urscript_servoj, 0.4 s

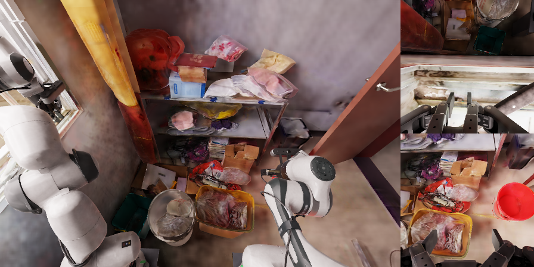R joints -2 -64 -9 -163 -6 127 -6, 346 -374 801, 46 -1 -89, -1 -100 1, 89. L joints 19 19 24 -54 -10 72 127, 495 659 979, 3 -2 -100, -100 -1 -3, 25. Camera -79 -31 1524, 68 2 -73, 4 -100 1
servoj([-0.0416, -1.1148, -0.1511, -2.8491, -0.1025, 2.2114, -0.1111]) # right
rq_move(0) # right
servoj([0.3389, 0.3278, 0.4113, -0.9351, -0.1673, 1.2483, 2.2249]) # left
rq_move(183) # left

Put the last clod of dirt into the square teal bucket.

servoj([0.3184, 0.2808, 0.4085, -1.0346, -0.1533, 1.3134, 2.2358]) # left
rq_move(181) # left
